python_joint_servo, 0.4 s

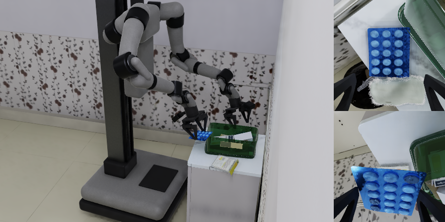R joints -36 58 -81 -118 -82 1 -58, 381 -135 130, 38 -8 -92, 21 98 0, 73. L joints 2 19 -19 -103 -5 64 -20, 511 134 66, 37 -19 -91, -49 -87 -2, 87. Torso joints 483. Base. Camera 844 -1651 1091, -33 82 -47, 93 38 0
right.servo_j([-0.635, 1.010, -1.421, -2.061, -1.436, 0.016, -1.012])
right.gripper.move(0.073)
left.servo_j([0.032, 0.332, -0.330, -1.796, -0.083, 1.117, -0.347])
left.gripper.move(0.087)
torso.move(0.483)
base.move(0.000, 0.000, 0.000)

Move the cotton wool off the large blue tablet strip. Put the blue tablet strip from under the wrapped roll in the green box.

right.gripper.move(0.069)
left.servo_j([0.024, 0.302, -0.326, -1.713, -0.074, 1.068, -0.319])
left.gripper.move(0.089)
